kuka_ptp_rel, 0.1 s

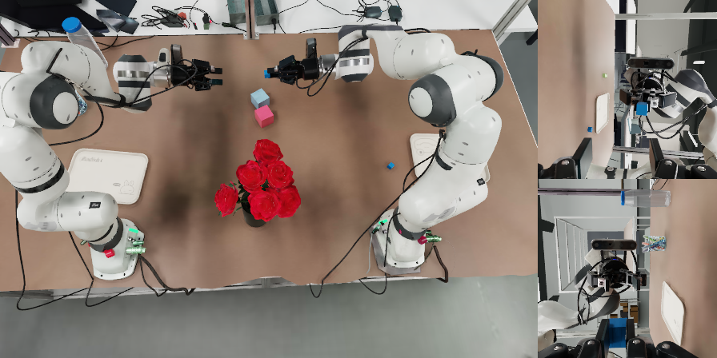R joints 16 21 7 -118 103 110 -52, 513 -59 288, -2 100 -8, 3 -8 -100, 19. L joints -1 18 -18 -124 -97 110 51, 513 126 275, 1 -99 -11, 3 -11 99, 55. Camera -283 -9 1227, 38 -3 -93, -4 -100 1

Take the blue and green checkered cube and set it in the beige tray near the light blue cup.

R: PTP_REL {A1 0.14, A2 0.55, A3 0.27, A4 0.39, A5 0.73, A6 -0.13, A7 -0.41}
R: GRIP(0.0)
L: PTP_REL {A1 -0.17, A2 0.70, A3 -0.21, A4 0.37, A5 -0.53, A6 -0.21, A7 0.45}
L: GRIP(54.9)
